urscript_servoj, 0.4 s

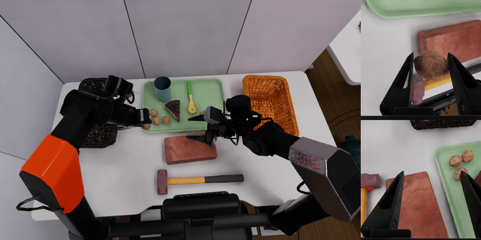R joints 31 102 -59 -12 45 -25, 293 -22 170, 18 94 -30, 98 -19 0, 60. L joints -22 110 -109 65 -17 -30, 321 133 165, 19 -42 -89, -2 -90 42, 36. Camera 50 29 766, 42 -3 -91, -7 -100 0
servoj([0.5495, 1.7757, -1.0381, -0.2012, 0.7814, -0.4317]) # right
rq_move(90) # right
servoj([-0.3837, 1.9212, -1.9034, 1.1344, -0.3015, -0.5216]) # left
rq_move(155) # left

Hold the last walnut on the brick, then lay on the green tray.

rq_move(88) # right
servoj([-0.5108, 1.9253, -1.8467, 1.0023, -0.3405, -0.5903]) # left
rq_move(255) # left
